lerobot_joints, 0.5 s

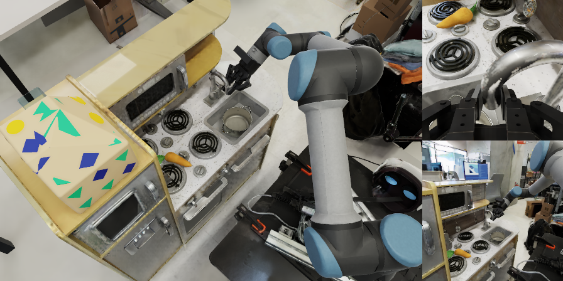R joints -219 -28 61 -93 -48 -127, 732 -204 201, 13 76 -64, 98 -21 -5, 19. Camera 181 439 1226, 36 -36 -86, -71 -71 0
{"j1.pos": -218.8, "j2.pos": -27.6, "j3.pos": 61.0, "j4.pos": -93.3, "j5.pos": -47.8, "j6.pos": -126.9, "grip.pos": 22}

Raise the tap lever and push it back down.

{"j1.pos": -219.5, "j2.pos": -27.4, "j3.pos": 58.4, "j4.pos": -89.6, "j5.pos": -48.7, "j6.pos": -129.1, "grip.pos": 40}
